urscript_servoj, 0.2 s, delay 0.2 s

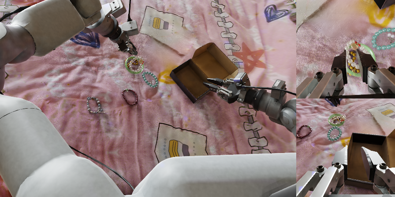R joints -82 40 32 114 33 -21 -31, 443 -176 156, 62 62 -49, 71 -71 0, 24. L joints -16 -55 71 -64 -51 16 47, 604 63 100, 12 -58 -81, -98 -21 1, 15. Camera 14 207 873, 44 -20 -87, -8 -98 18
servoj([-1.4367, 0.7009, 0.5582, 1.9913, 0.5790, -0.3649, -0.5346]) # right
rq_move(195) # right
servoj([-0.2846, -0.9685, 1.2395, -1.1146, -0.8980, 0.2811, 0.8118]) # left
rq_move(217) # left

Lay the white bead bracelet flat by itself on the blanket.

rq_move(193) # right
servoj([-0.2863, -0.9805, 1.2433, -1.0909, -0.8917, 0.2697, 0.8181]) # left
rq_move(213) # left
